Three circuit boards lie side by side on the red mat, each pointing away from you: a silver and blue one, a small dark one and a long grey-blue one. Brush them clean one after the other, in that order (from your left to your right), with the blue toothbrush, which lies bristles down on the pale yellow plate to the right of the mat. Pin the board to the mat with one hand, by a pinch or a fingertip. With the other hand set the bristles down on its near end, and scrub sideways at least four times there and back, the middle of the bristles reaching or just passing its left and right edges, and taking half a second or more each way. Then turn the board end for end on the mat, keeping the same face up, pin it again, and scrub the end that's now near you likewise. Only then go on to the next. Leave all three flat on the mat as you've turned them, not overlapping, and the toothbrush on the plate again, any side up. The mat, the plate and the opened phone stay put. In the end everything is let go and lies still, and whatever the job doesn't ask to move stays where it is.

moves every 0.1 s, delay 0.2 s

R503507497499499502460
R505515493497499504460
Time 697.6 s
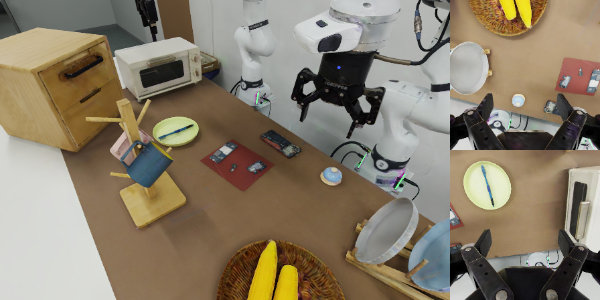C542 R432570483500600507450495586090e514530559 L547577351503600505418500558089e641524417

R511527488495498506460
R517535487495498507464
R522539488494498507480
R525541489494499507489
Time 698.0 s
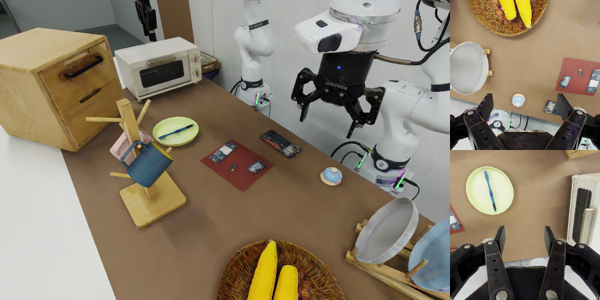C542 R431576478496600503448495585047e517529560 L547577351503600505418500558089e641524417

R525542490494499507500
R525542491494499507500
R524542491493499507500
R523542491493499508500
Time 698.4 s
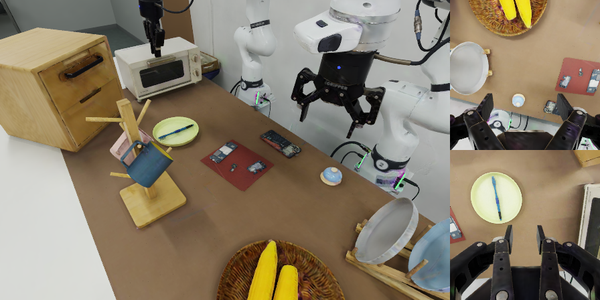C542 R436589472490599498446496584036e523527564 L547577351503600505418500558089e641524417

R523541491493499508500
R522541491493499508500
R521540491494499508500
R520540491494499508500
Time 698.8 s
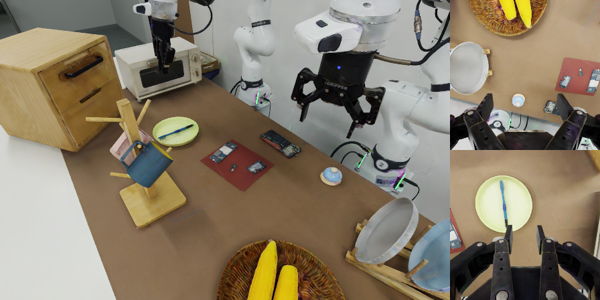C542 R442602467483598491444498583036e528526567 L547577351503600505418500558089e641524417

R518540491494499508500
R517540491494499508500
R516539492495499509500
R516539492495499509500
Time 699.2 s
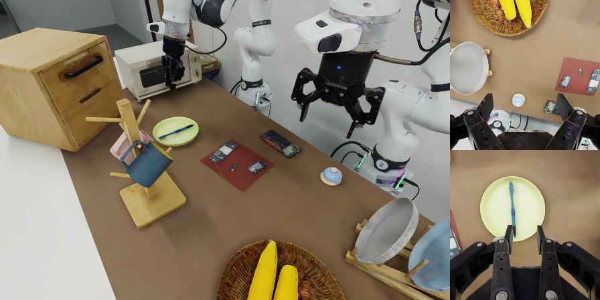C542 R447615462477596484442500582036e530526568 L547577351503600505418500558089e641524417

R516540490494499509500
R515540489494498508500
R514543488494498507500
R512543488494498507500
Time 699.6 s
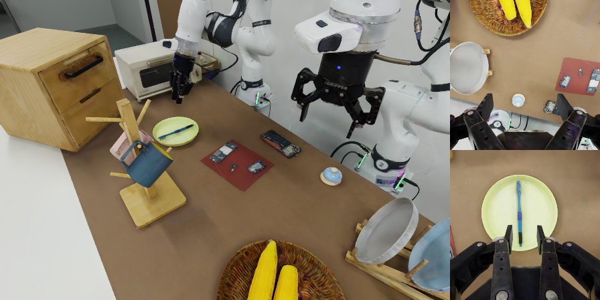C542 R451628459470593479441499581036e530526566 L547577351503600505418500558089e641524417

R510540489494499506500
R507531492495499505500
R504525494495499504500
R502520495496499504500
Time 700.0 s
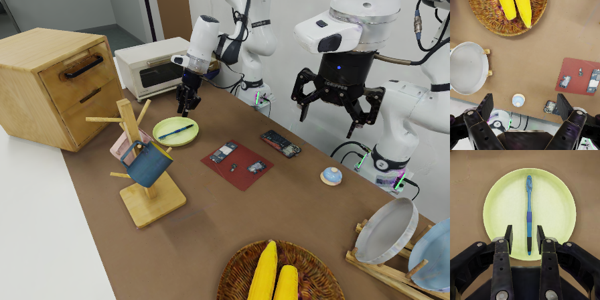C542 R455640456464590473439499579036e526527563 L547577351503600505418500558089e641524417

R501518495496499504500
R501516496496500504500
R501513496496500503500
R501511496496500502500
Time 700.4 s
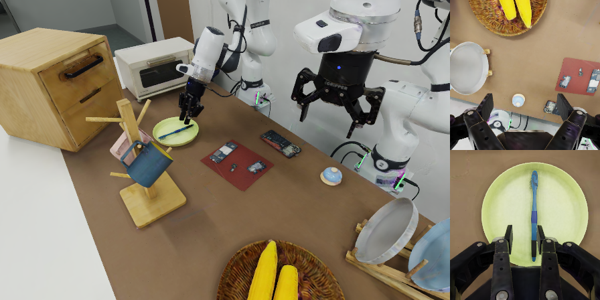C542 R456646455461587470438499578036e523528560 L547577351503600505418500558089e641524417

R500506497497500501500
R499505497
R498505498
R497506497
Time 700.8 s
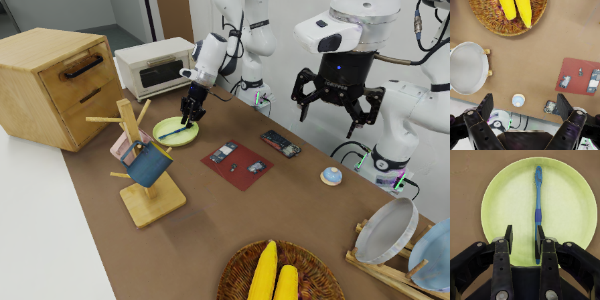C542 R457650454460586468437499578036e520528559 L547577351503600505418500558089e641524417

R496506497
R496503496
R496501496
R496499496
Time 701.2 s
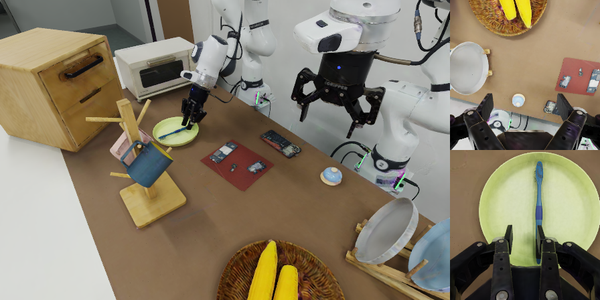C542 R457652455459586468438499578036e519529558 L547577351503600505418500558089e641524417

R496498496
R496498496
R496498496
R496498497
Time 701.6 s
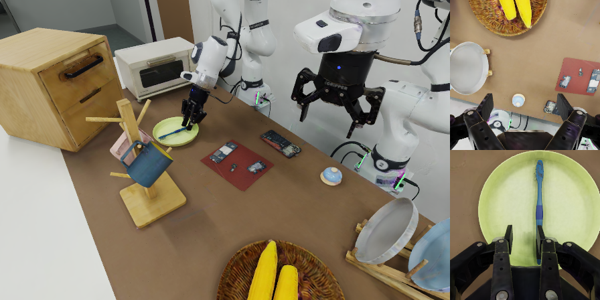C542 R457652454459586468438500578036e519529558 L547577351503600505418500558089e641524417

R497499498
hold
hold
hold
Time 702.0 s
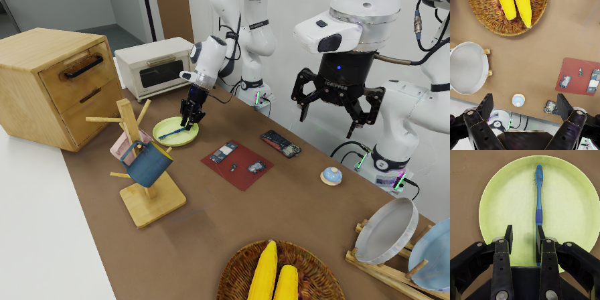C542 R456652454459585467438500578036e518529558 L547577351503600505418500558089e641524417

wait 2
R499501501
R498503503
R497504505
R496505507
R496505507
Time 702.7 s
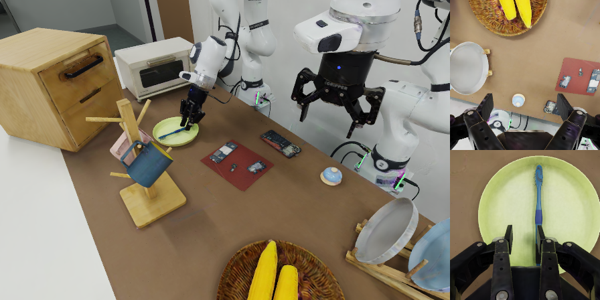C542 R455652454459585467438500578036e518529557 L547577351503600505418500558089e641524417

R498506508
R499507509
R500507509
R500507510
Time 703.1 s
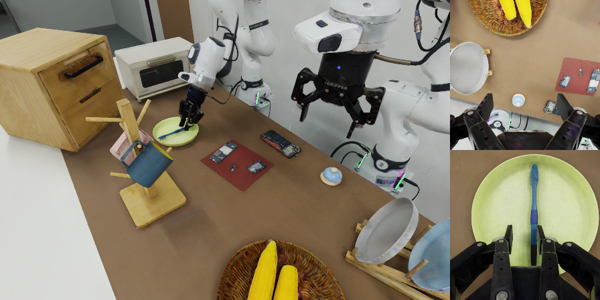C542 R454653455459585467438500578036e517530557 L547577351503600505418500558089e641524417

R501507510
R501507511
R501507511
R501507511
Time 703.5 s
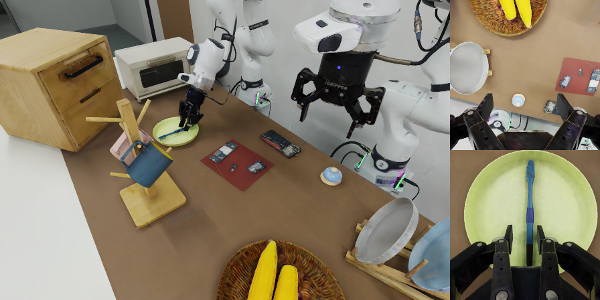C542 R453655457459585467437500578036e516530557 L547577351503600505418500558089e641524417

R501507510
R501507510
R501506510
R500500500
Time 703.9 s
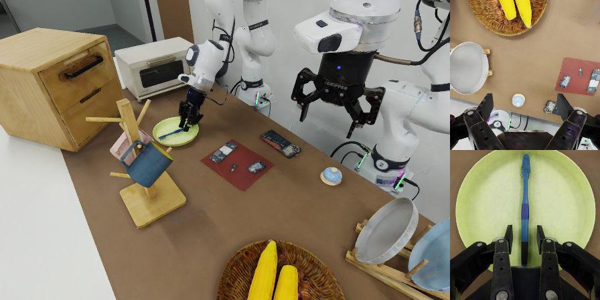C542 R453657459459585467437500578036e515530557 L547577351503600505418500558089e641524417

R500500500500500500500
hold
hold
R501499499500500500485
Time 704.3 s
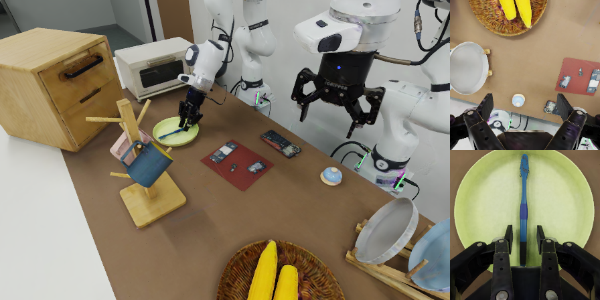C542 R453657459459585466437500578036e515530557 L547577351503600505418500558089e641524417

R501498499500500500485
R501499500500500500466
R501499500500500500479
R501499500500500500481
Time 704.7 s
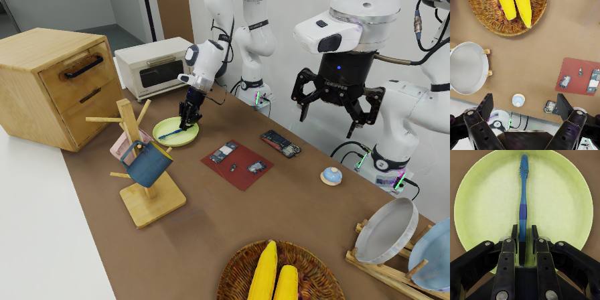C542 R453657459459585466437500578019e515530557 L547577351503600505418500558089e641524417

R501499500500500500492
R501499500500500500492
R501499500500500500492
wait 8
R500490501
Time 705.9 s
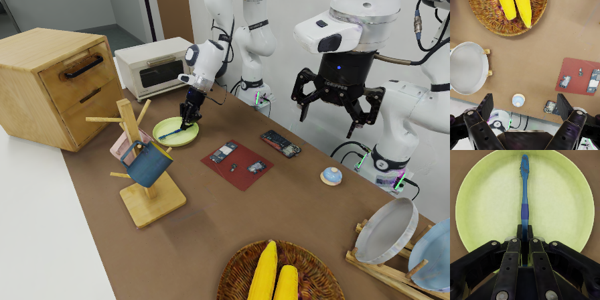C542 R453657458459585466437501578009e515530557 L547577351503600505418500558089e641524417

R500482501
R502475500
R505473502
R517473500503499500492
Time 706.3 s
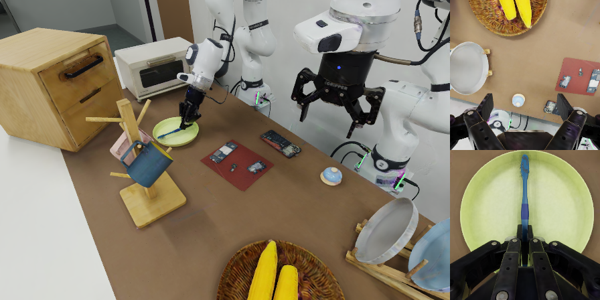C542 R452653457459585465438502578009e517529558 L547577351503600505418500558089e641524417

R528475499505499499492
R535477497506499498492
R542481496507498497492
R545485496507498497492
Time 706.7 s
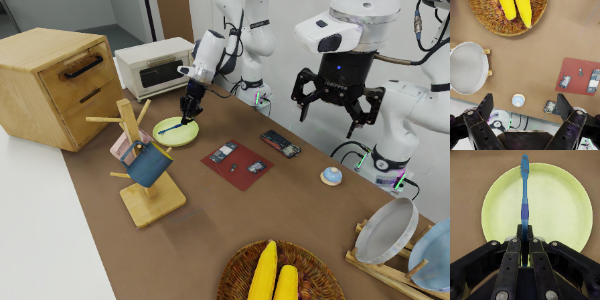C542 R457646454461585466438503578009e522528561 L547577351503600505418500558089e641524417

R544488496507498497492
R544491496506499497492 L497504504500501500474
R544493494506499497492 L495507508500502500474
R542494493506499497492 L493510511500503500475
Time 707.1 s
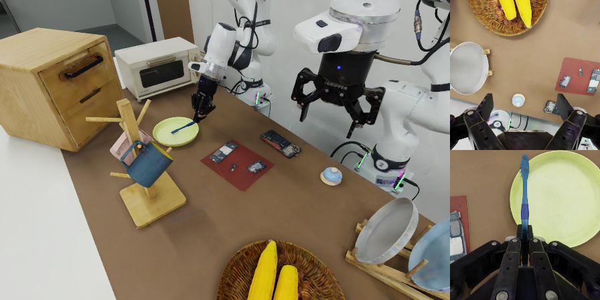C542 R472641450465589469437502578009e530526563 L547577351503600505419500558089e641524417

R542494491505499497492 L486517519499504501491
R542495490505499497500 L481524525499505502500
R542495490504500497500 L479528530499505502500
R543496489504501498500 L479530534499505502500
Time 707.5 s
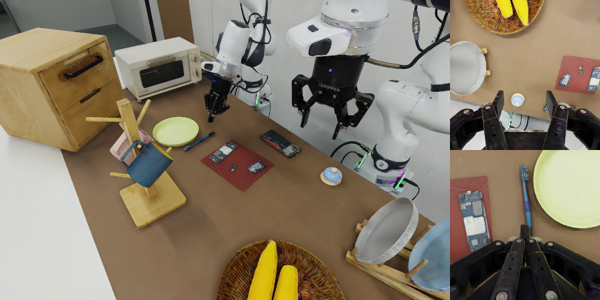C542 R485640447469591472435501576000e534526565 L545581355504600505421500561063e641524417

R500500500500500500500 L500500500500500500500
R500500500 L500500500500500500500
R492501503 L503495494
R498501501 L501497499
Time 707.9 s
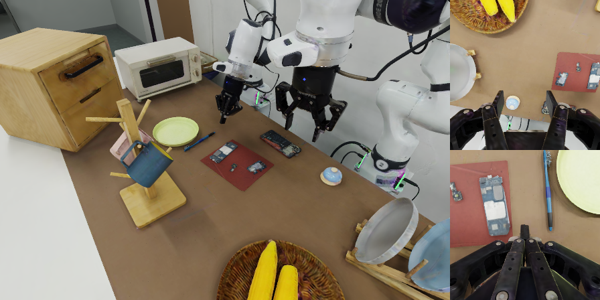C542 R493639445471592473434501576000e535526565 L541586360505600505423501564063e641524418

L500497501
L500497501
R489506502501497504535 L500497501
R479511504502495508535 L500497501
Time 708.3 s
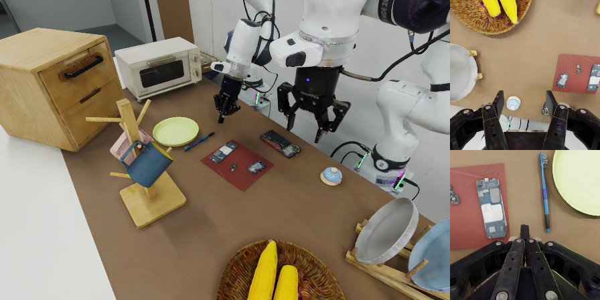C542 R492639445471592473435502576000e535526565 L541586359504600504423500564063e641524418

R471518505502494511533 L500497501
R471522503501495511520 L500497501
R475523502501495509508 L500497501
R481521500501496507500 L501498501
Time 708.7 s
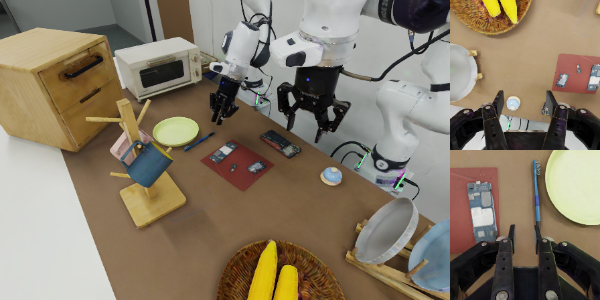C542 R486642447463589473431493572035e533526563 L541586359504600504423500564063e641524418

R485517499500497505500
R487513497500498504500
R491508496500499503500
R493508496499499503500
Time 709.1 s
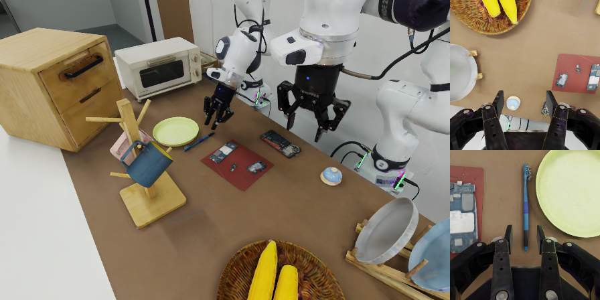C542 R481647448458587473429487569036e530527561 L541585359504600504423500564063e641524418

R493508495499498504500
R493510495499498504500
R493511495500498504500
R494510494500499503500
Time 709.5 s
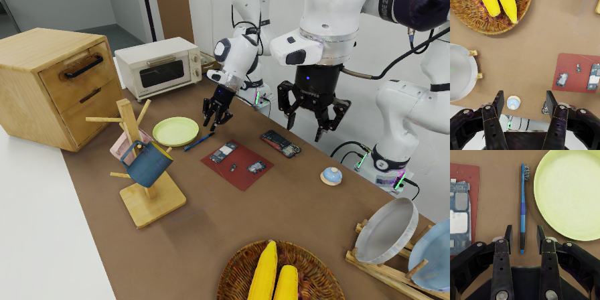C542 R480648448456585472428484567036e528527559 L541585359504600505423500564063e641524418

R494507494
R494504494
R494502494
R494502495
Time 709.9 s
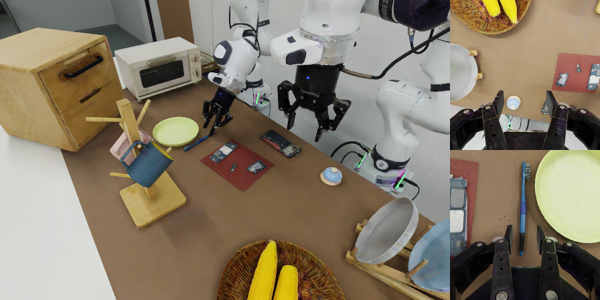C542 R480651448454584472427482566036e527528558 L541585359504600505423500564063e641524418

R494502495
R495502496
R496502498
R498501499
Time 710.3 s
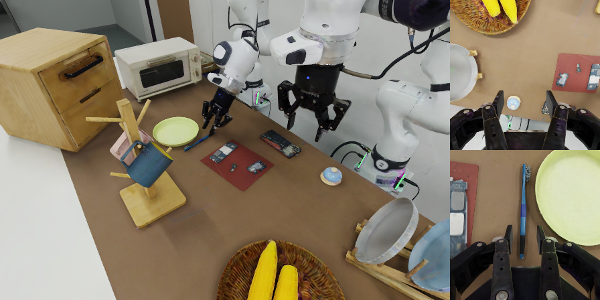C542 R479651447454584471427482566036e526528557 L541585359504600505423500564063e641524418

hold
hold
hold
hold
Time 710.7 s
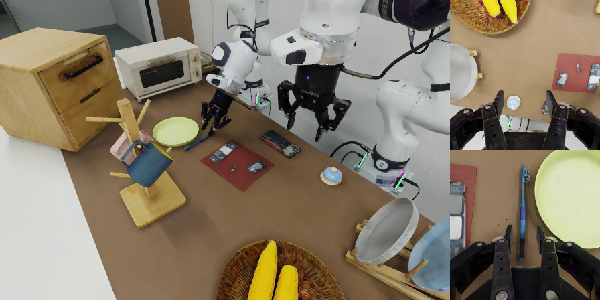C542 R478651447453584472428482567036e525528556 L541585359504600505423500564063e641524418

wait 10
R500500500500500500493
R500501499500500500493
R501504499500500500493
R501506499
R501508499
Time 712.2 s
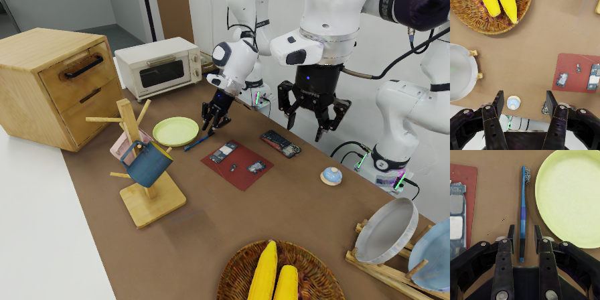C542 R478651447453584472428482567029e525528556 L541585359504600505423500564063e641524418

R500510499
R501511499
R501512499
R500513499
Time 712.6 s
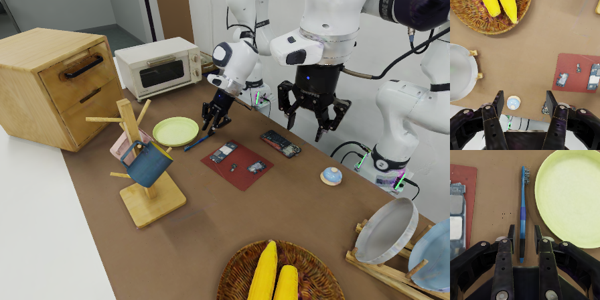C542 R478652447452583471428481567029e525528556 L541585359504600505423500564063e641524418

R500513499
R500513498
R500513498
R500513497
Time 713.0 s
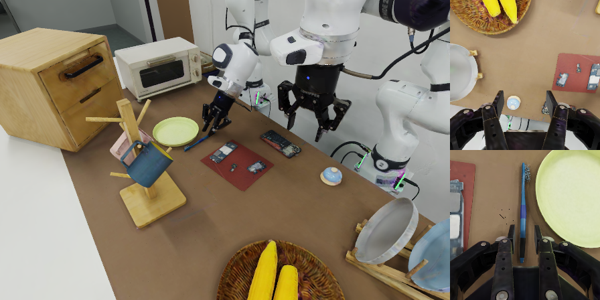C542 R478654447452583472428481567029e524529555 L541585359504600505423500564063e641524418

R500512497
R500512496
R500512495
R500512495
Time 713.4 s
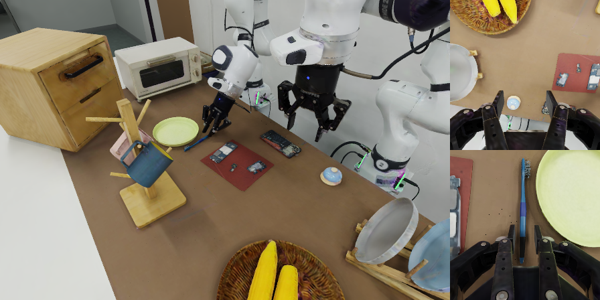C542 R478655448452583472428481567029e523529555 L541585359504600505423500564063e641524418

R500512495
R500512494
R500512494
R500512494
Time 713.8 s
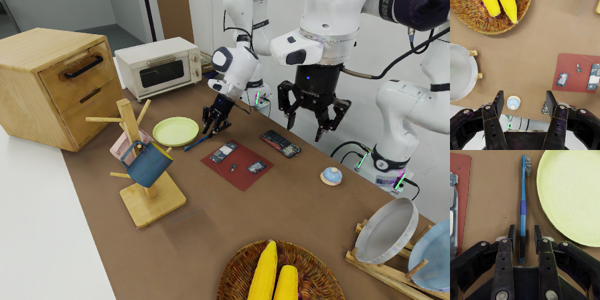C542 R478657448452583472428481567029e523529554 L541585359504600505423500564063e641524418

R500513494
R501515495
R500500500500500500500
R500500500
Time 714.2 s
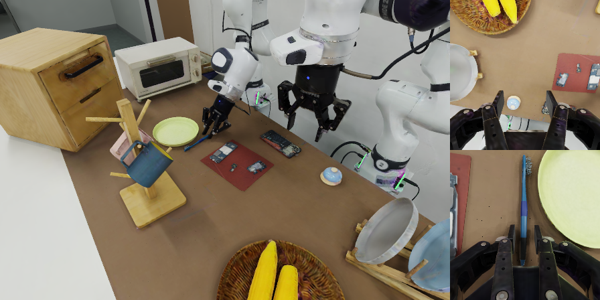C542 R478657447451582471428481567029e522530553 L541585359504600505423500564063e641524418

hold
hold
R501500500500500500489
R501500500500500500489
